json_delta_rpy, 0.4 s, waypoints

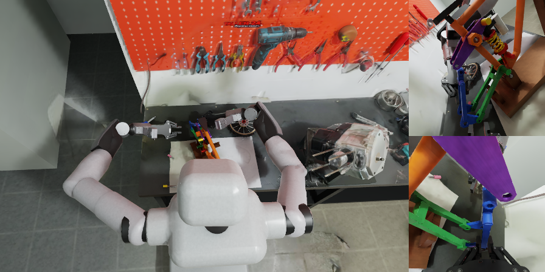R 531 24 95, 10 91 -40, 75 20 63, 10. L 485 131 102, 15 -92 -36, -81 9 -58, 18. Camera -117 42 1152, 47 -3 -88, -5 -100 1

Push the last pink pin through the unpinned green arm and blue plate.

{"right": {"position": {"x": 0.1, "y": -0.1, "z": 0.1}, "rotation": {"roll": 0.0, "pitch": -0.1, "yaw": 0.0}, "grip": 0.00}, "left": {"position": {"x": -18.5, "y": 24.9, "z": -1.1}, "rotation": {"roll": 21.9, "pitch": 6.9, "yaw": -8.8}, "grip": 0.34}}
